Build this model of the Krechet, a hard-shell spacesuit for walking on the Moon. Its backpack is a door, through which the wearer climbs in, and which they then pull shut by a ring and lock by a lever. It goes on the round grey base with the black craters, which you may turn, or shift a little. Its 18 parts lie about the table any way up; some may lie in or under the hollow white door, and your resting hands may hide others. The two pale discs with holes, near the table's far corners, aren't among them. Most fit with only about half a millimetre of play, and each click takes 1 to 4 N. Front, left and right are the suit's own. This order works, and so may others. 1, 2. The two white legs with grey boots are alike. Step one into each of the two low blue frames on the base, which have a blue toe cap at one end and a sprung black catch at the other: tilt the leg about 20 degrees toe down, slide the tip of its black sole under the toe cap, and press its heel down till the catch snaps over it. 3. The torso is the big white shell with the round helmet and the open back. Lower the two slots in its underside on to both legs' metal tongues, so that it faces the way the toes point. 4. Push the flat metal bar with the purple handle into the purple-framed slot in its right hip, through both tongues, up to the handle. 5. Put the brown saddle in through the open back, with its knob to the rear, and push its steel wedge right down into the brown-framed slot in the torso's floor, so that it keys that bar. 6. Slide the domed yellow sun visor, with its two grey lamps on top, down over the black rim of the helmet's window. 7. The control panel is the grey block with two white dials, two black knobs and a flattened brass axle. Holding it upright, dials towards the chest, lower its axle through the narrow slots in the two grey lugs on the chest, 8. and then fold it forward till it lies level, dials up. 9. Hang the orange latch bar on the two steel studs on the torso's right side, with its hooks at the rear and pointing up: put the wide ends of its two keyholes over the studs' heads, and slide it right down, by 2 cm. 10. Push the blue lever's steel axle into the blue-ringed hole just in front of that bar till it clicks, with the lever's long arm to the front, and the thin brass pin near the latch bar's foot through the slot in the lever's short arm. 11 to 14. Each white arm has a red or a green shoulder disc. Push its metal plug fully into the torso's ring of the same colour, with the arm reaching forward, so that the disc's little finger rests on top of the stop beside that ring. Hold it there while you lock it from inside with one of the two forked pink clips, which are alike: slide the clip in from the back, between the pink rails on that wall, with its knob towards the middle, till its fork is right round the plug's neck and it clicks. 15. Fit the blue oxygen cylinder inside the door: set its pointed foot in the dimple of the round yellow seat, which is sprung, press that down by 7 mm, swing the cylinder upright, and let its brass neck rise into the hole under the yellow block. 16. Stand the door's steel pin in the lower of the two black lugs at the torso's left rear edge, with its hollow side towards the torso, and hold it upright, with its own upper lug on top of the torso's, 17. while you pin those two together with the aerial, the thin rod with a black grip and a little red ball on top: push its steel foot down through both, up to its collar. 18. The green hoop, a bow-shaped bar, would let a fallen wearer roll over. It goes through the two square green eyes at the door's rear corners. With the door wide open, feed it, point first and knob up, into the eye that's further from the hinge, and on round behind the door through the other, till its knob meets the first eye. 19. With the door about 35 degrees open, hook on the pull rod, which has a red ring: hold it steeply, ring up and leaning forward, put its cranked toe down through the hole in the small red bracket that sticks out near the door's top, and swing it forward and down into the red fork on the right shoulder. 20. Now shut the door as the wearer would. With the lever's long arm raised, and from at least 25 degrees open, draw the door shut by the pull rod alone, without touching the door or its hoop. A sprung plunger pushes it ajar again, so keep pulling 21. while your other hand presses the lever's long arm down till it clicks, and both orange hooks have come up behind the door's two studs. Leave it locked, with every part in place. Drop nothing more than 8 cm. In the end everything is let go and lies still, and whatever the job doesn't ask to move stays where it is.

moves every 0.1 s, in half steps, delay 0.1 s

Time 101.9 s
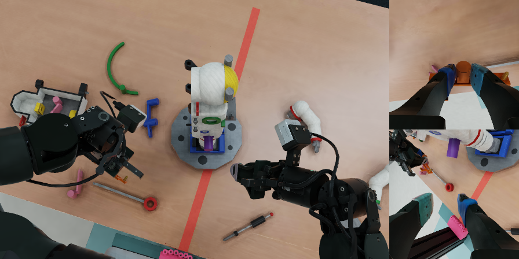C572 R518682293431563536571568517025e556653220 L456711304490599504577510436014e416641282

L519434486558566485490e444472450
L527438484559564487490e453478447
L532440482556562486490
L535442484556562486490
